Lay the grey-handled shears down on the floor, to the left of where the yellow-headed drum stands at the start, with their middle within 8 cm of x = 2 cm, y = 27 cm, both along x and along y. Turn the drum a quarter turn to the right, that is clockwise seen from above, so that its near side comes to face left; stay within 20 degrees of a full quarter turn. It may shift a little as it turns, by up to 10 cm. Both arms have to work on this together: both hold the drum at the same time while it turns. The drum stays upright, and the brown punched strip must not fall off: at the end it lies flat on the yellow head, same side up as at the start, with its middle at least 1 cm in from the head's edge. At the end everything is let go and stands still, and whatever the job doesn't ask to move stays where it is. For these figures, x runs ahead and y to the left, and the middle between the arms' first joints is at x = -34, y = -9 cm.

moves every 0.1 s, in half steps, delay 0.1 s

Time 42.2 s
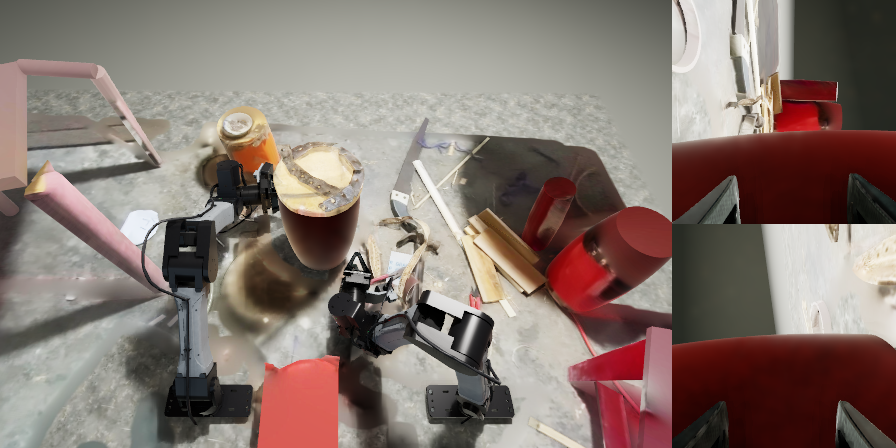C559 R514720357509513599488599488061 L472715408599509514509400503060

R548478497500504496530 L461508489492508495531
R546480497500502496519 L465518486490508495519
R536486498498502494509 L477532484486508495509
R526492498498500494500 L487534483486508495500
R518496501498500494500 L495534480487506493500
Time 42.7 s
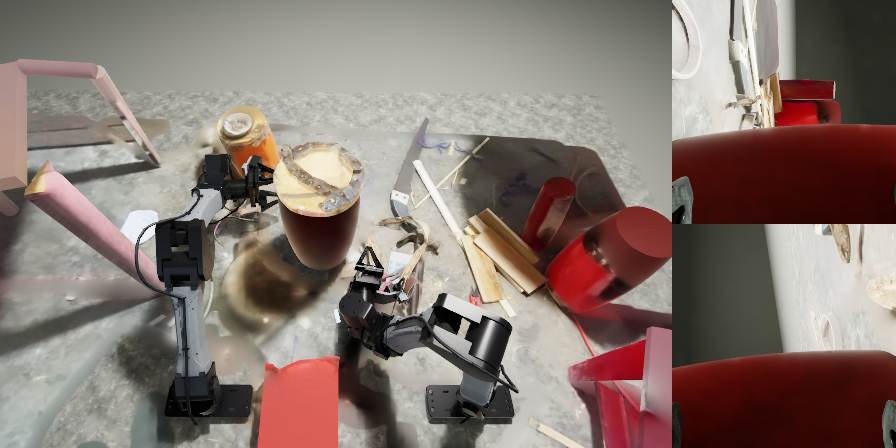C559 R520717356510512599487598489098 L465711410599510513510401501097

R518500501497500492500 L497532480487506493500
R518500501497500492500 L497530484489506491500
R518500499497500492500 L497526486489506491500
R516498499 L497524488491504493500
R508496499 L495518492494502494500
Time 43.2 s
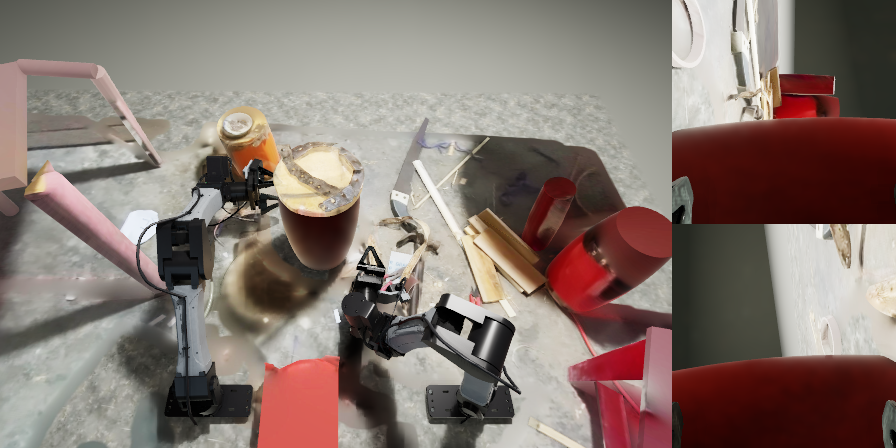C559 R521717356510513599488599489098 L465714408599509511509400504098

L496508496
hold
R502504500
hold
hold
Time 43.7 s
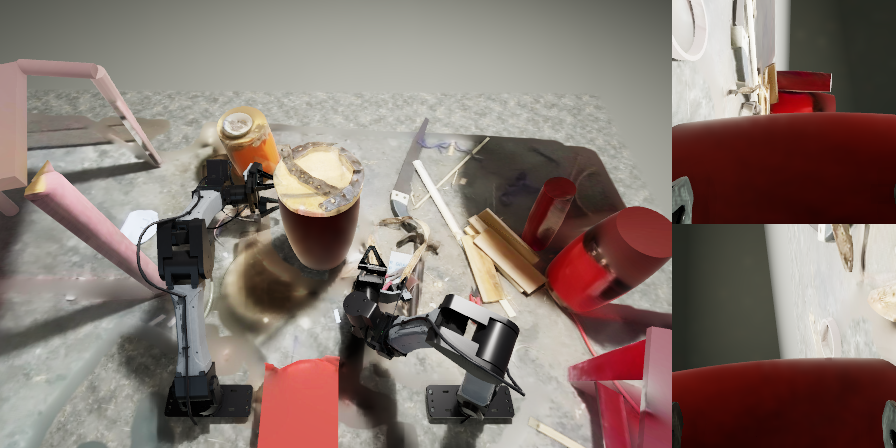C559 R522716356510513599490599488098 L464715408599507510506400505098

hold
hold
hold
hold
hold
